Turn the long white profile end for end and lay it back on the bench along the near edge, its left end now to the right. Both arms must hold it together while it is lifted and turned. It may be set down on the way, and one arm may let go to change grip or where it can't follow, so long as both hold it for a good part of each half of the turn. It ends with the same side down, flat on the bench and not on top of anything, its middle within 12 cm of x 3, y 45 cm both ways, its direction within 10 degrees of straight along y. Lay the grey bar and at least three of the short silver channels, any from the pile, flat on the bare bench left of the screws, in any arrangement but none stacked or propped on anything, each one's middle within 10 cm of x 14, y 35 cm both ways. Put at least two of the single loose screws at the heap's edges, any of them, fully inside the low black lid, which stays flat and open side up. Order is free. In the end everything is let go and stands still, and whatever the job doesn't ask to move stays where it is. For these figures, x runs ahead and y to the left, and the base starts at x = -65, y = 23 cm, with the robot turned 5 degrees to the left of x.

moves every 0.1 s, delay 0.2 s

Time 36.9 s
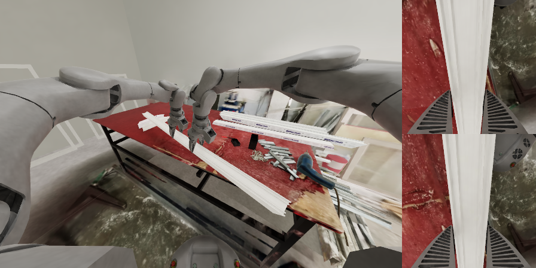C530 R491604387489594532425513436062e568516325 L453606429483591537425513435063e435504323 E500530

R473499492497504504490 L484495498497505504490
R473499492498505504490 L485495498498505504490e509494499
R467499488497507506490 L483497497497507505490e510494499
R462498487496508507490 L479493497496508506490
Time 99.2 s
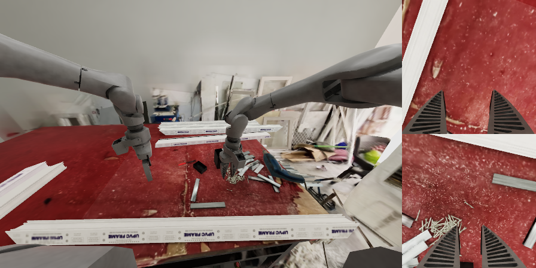C529 R538631360501600500403501475041e597513317 L435613351500600500459500591091e406478293 E500530

R538497504500491500500
R526498502500495500500e515509491
R525497503500495501506e515510491
R533500501500492500506
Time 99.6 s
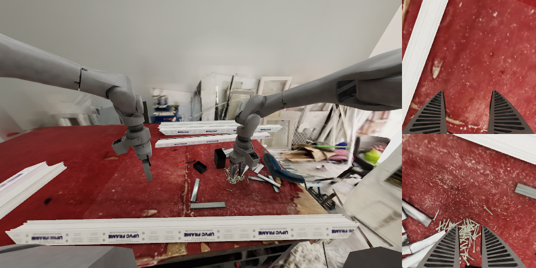C529 R551631361501600500407501464041e603514313 L435613351500600500459500591091e406478293 E500530

R538500501499491500500
R524500500499494501500
R526501499499495501508
R531500501500492501508
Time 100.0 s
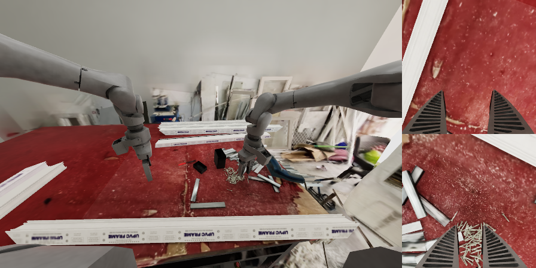C529 R563630362501600501411501454046e609517310 L435613351500600500459500591091e406478293 E500530

R537500499499491500505e514501488
R524501496499494500500e508493492
R523497501500494500500
R528495506501492501500
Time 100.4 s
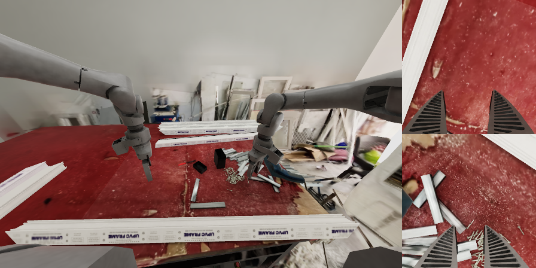C529 R575631362501600500417500445052e613520306 L435613351500600500459500591091e406478293 E500530

R533497502500491501500
R522498500500494501500e508488489
R517498501500495501500e505483491
R515493509502494501500
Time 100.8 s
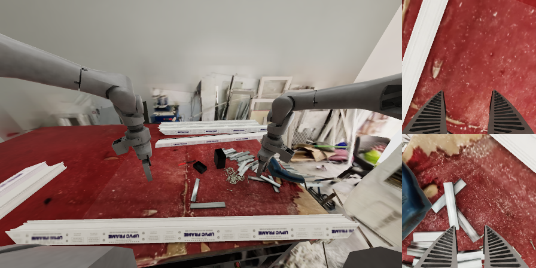C529 R587631363501600499423500436052e617518302 L435613351500600500459500591091e406478293 E500530

R514494507502495501500
R511497503501496501500
R509497502500496501500
R506497502500497501500e500490497
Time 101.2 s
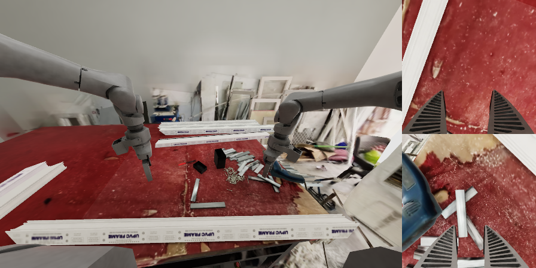C529 R594630364501600500427500431052e619514299 L435613351500600500459500591091e406478293 E500530

R505498503e500490498
R503496506502498501500
R503497504
R504498502501498500500
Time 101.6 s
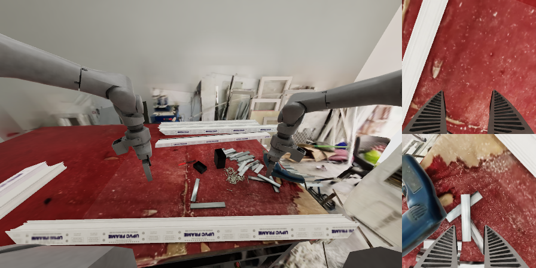C529 R598630364501600499430500429052e620512298 L435613351500600500459500591091e406478293 E500530

R504498501
R502498501
hold
hold
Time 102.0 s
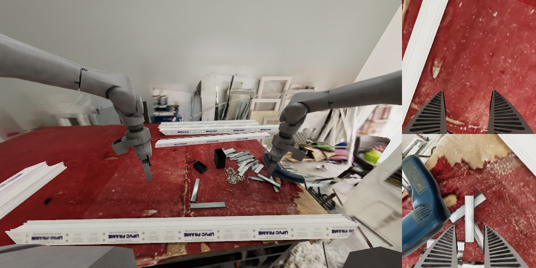C529 R600630364501600500431501428052e620511297 L435613351500600500459500591091e406478293 E500530

hold
hold
hold
hold
hold
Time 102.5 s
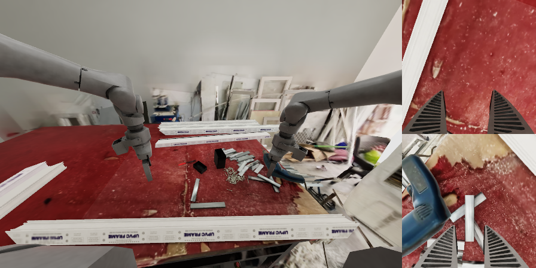C529 R600629365500600500431501427052e620512297 L435613351500600500459500591091e406478293 E500530

R500515500500501500491
R500530501500502500491
R498526499499502501494
R498524498
R497526499
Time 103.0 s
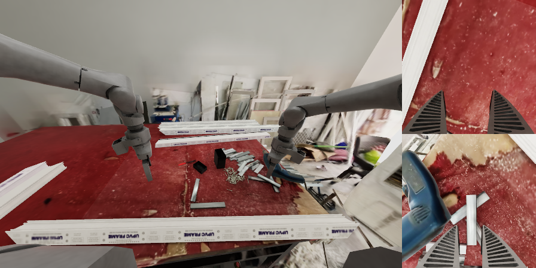C529 R601635365501600501430501429043e620514298 L435613351500600500459500591091e406478293 E500530

R497522498
R497512498
R498505500
R498503500
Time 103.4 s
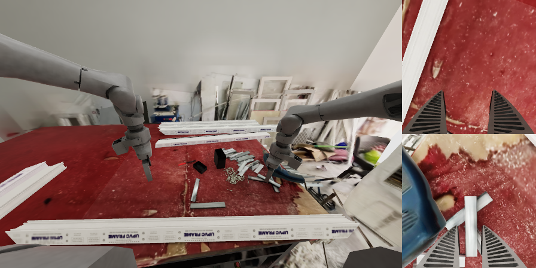C529 R600643365500600500430500429043e619518299 L435613351500600500459500591091e406478293 E500530

R498501500500500500460
R498501500500500500460
R498501500500500500476
R498500500500500500479
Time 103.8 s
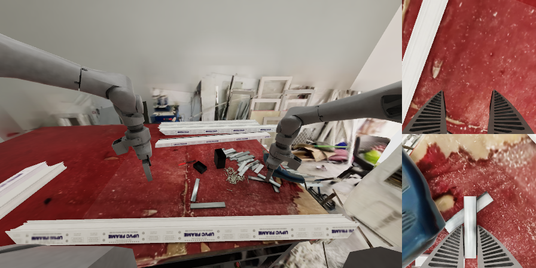C529 R600644365500600500430500429023e619519300 L435613351500600500459500591091e406478293 E500530

R498500500500500500479
R498500500500500500479
R498497500
R498495499
R498483499
R498473499
R500468499
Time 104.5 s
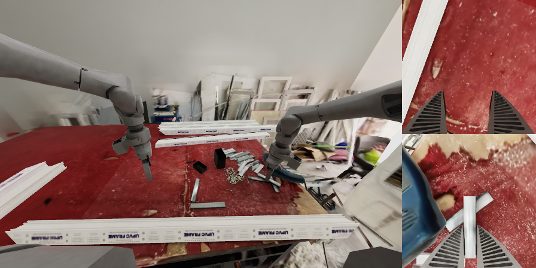C529 R600643365500600500430500429022e619518299 L435613351500600500459500591091e406478293 E500530

R501467500
R501479500
R501492500
R501500498
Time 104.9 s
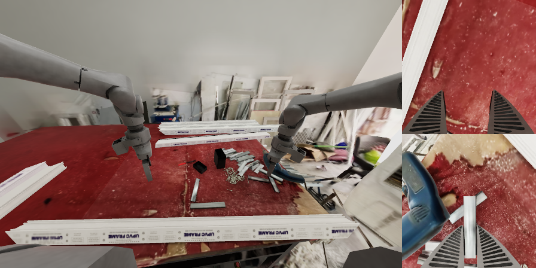C529 R600632365500600500430500429022e620513298 L435613351500600500459500591091e406478293 E500530

R501500497
R500500498
hold
hold
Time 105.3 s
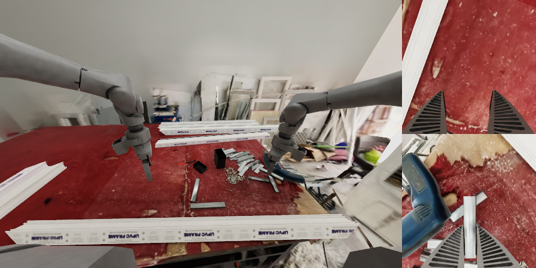C529 R600631365500600500430500429022e620512298 L435613351500600500459500591091e406478293 E500530

hold
R486500497500505500490
R470501496500509500490
R476503493499506500490
R478504492498506500490
R469502494499509500490e488497512
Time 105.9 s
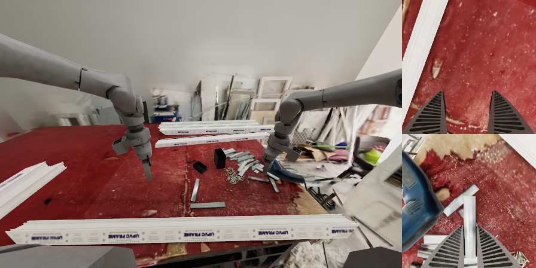C529 R593630365500600501425501434022e618513300 L435613351500600500459500591091e406478293 E500530

R464503494499511499490e486494514
R480501499500506499490
R479500501501506500490
R470501498501509500490
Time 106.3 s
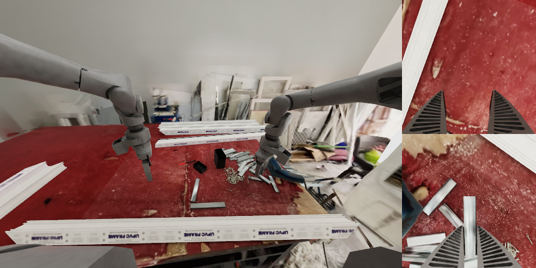C529 R582631362500600499417499444022e614513304 L435613351500600500459500591091e406478293 E500530

R462501498501510500490e485490511
R476501500501506500490e488490508
R476498502501506500490
R469499499500509500490
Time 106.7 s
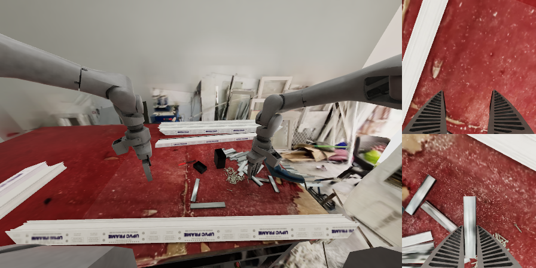C529 R571632361500600499411499454022e610511307 L435613351500600500459500591091e406478293 E500530

R463500498501510499490
R477500500501506499490
R476500499501506500490
R469501498501509500490
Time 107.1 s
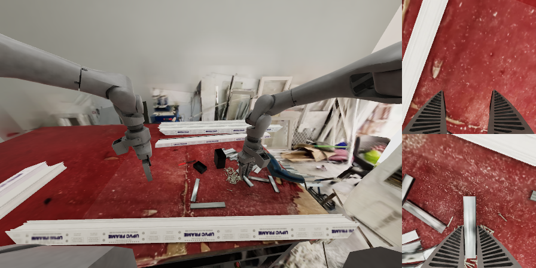C529 R559632360500600499407500464021e605508311 L435613351500600500459500591091e406478293 E500530

R463501497501511500490
R477501498500507499490
R477501498500507499490e490505506
R469501497500509500490e488506508
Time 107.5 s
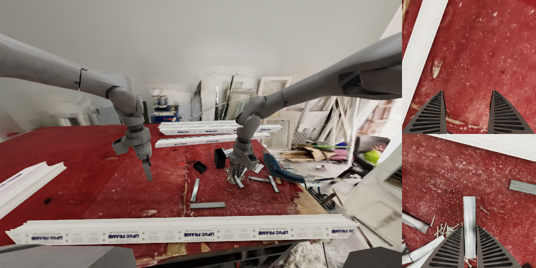C529 R548632359500600500403500476021e600507314 L435613351500600500459500591091e406478293 E500530

R462503494500511501490
R476503496500506500490
R476502496500506500490
R468501495500509500490
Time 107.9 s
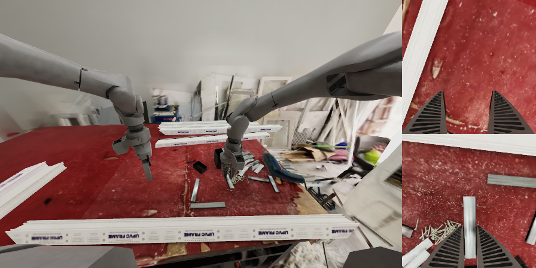C529 R537632358500600500401500488021e595508317 L435613351500600500459500591091e406478293 E500530

R461502495500511500490
R476503496500507499490
R476504496500507499490e487510506
R468504495500509500490e484513507
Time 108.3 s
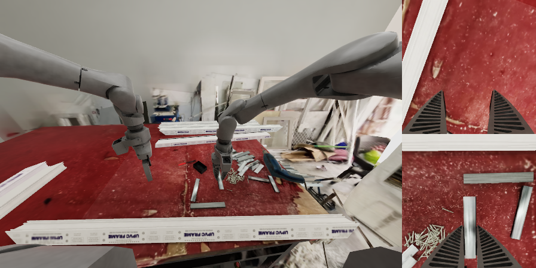C529 R525632356500600500400500499021e589508320 L435613351500600500459500591091e406478293 E500530

R463506493499511501490
R478505496500507500490
R483515498500505500490
R480525497500506500490
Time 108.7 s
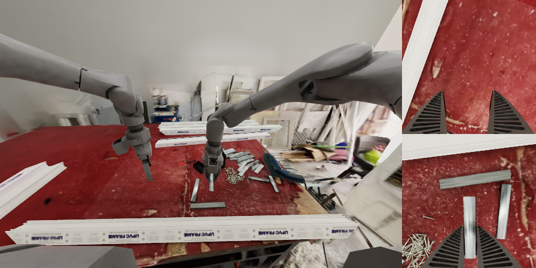C529 R513633355500600500401500511021e583512322 L435613351500600500459500591091e406478293 E500530

R482522496500505500490
R489519497
R494520499
R497515499
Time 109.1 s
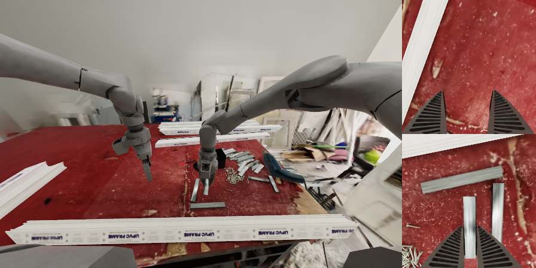C529 R508641354500600500401500517021e578517324 L435613351500600500459500591091e406478293 E500530

R500509499
R500503501500501500515e501507500
R500502502500501500515e501506500
R500501502500501500514
